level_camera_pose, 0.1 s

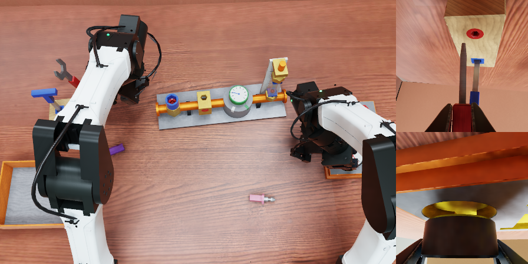R 346 837 251, 67 73 -12, 18 -1 98, 53. L -273 764 393, -69 71 11, -7 9 -99, 15. Camera 896, -2 94 35, 100 2 0
R586709313567573488518499598053 L432691348431571511493509401015

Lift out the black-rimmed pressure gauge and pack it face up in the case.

R586709313567573488518499598012 L429691347424564514484502401000
